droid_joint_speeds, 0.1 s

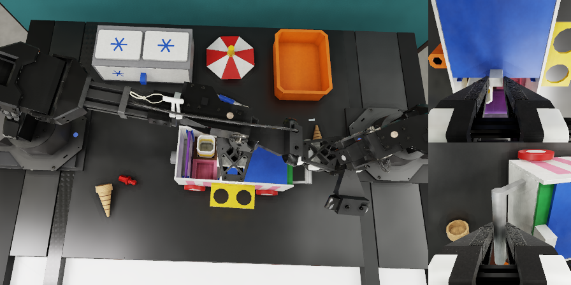R joints 23 -21 45 -8 54 -60, -81 -210 114, 2 26 -97, 4 97 26, 13. L joints -8 30 -26 0 88 -6, -72 -26 150, 0 1 -100, -100 4 0, 16. Camera -219 13 791, 26 0 -97, 3 -100 1

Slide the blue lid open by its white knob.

[-0.04, 0.00, 0.03, -0.04, 0.00, -0.02, 1.00, -0.01, -0.02, 0.02, 0.01, 0.01, -0.01, 1.00]
